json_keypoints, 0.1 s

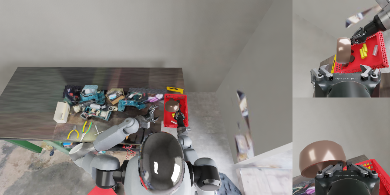R 547 -192 160, 100 9 5, 10 -94 -34, 10. L 457 -34 241, 60 -64 -48, -66 -6 -75, 87. Camera -91 34 1313, 53 2 -85, 2 -100 -1
{"right": {"points": [428.0, -202.2, 154.8, 546.0, -178.2, 165.3, 548.8, -205.8, 155.3]}, "left": {"points": [385.1, 42.7, 298.9, 422.0, -37.2, 201.4, 492.7, -30.5, 281.0]}}

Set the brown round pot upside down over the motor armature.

{"right": {"points": [428.4, -201.3, 151.7, 546.6, -183.4, 166.2, 548.8, -200.7, 156.5]}, "left": {"points": [408.7, 7.6, 305.5, 444.0, -67.5, 203.8, 509.8, -74.0, 287.0]}}
